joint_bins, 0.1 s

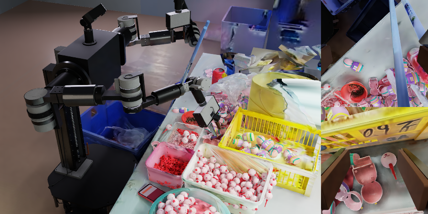R joints 5 104 -5 -40 77 70 73, 683 -31 153, 46 8 -88, -22 -96 -20, 41. L joints -5 63 -68 -110 -138 150 108, 306 495 360, 2 1 -100, 66 75 2, 74. Camera 921 -1469 1271, -29 77 -56, 94 35 0

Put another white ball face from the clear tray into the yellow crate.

125 132 118 127 128 126 144 139 128 128 128 128 128 128 128 255
